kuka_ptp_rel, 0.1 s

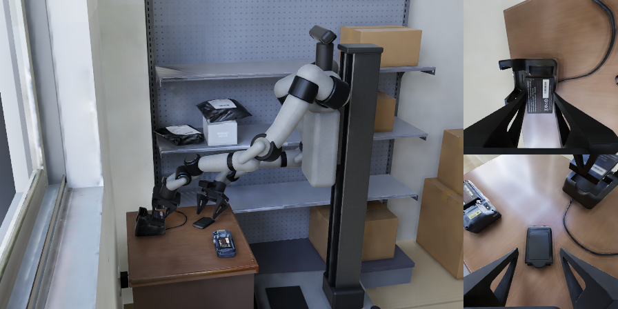R joints 33 7 -6 -121 -42 27 -56, 398 -64 33, 45 54 -71, 77 -64 -1, 73. L joints -26 0 -39 -60 -47 27 -46, 576 -2 77, 35 -20 -92, -94 -4 -35, 45. Camera 494 1736 935, -10 -93 -34, -99 11 0

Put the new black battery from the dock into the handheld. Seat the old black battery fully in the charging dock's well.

R: GRIP(74.1)
L: PTP_REL {A1 -0.02, A2 -0.08, A3 0.06, A4 0.18, A5 -0.03, A6 -0.06, A7 0.07}
L: GRIP(34.1)
